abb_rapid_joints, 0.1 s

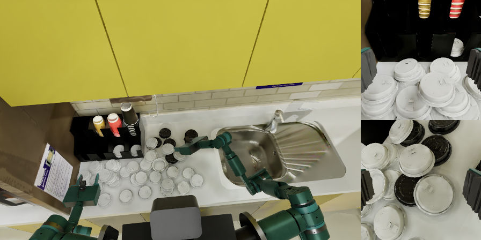R joints -66 87 79 -94 28 77 2, 510 -49 140, 39 56 -73, 55 -78 -30, 79. L joints 117 97 -90 -122 26 27 -22, 361 461 168, 94 -3 -35, -3 -100 0, 80. Camera -96 -13 1300, 57 -3 -82, -9 -100 -2
T_ROB_R: MoveAbsJ [-65.8,86.9,79.0,-93.9,27.6,77.3,1.9], vmax, fine, tool0;
T_ROB_R: g_MoveTo 79.4;
T_ROB_L: MoveAbsJ [117.0,97.1,-90.4,-121.7,26.3,26.7,-22.2], vmax, fine, tool0;
T_ROB_L: g_MoveTo 80.0;

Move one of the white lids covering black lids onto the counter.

T_ROB_R: MoveAbsJ [-66.1,86.9,78.8,-91.4,27.6,75.2,0.4], vmax, fine, tool0;
T_ROB_R: g_MoveTo 80.0;
